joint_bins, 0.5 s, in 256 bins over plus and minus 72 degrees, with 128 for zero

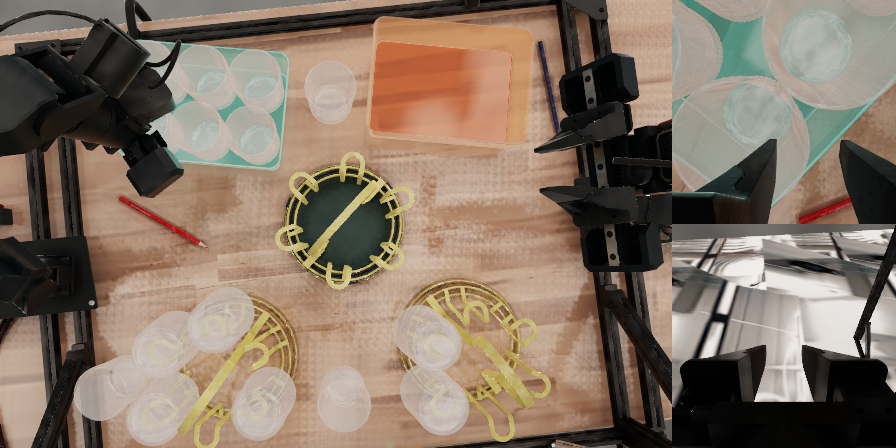R joints -18 39 26 38 -17 9, 42 -178 407, 1 92 40, -100 0 1, 29. L joints 50 85 61 -58 4 14, 183 252 121, 6 -13 -99, -88 -48 1, 30. Camera 0 9 799, 4 -1 -100, -11 -99 1

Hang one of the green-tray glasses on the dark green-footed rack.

128 128 128 128 128 128 96 128 129 121 136 128 128 96
